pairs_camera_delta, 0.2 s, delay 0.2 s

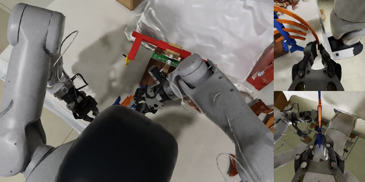R -15 55 1007, -75 40 53, 62 71 34, 16. L -143 103 1107, 63 68 36, -70 70 -10, 5. Camera 1221, 0 -23 -97

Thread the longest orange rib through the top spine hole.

R: grip=-16 | L: position x=-2 y=+2 z=+1 rotation rx=-0.1 ry=-0.2 rz=+0.3 grip=-5
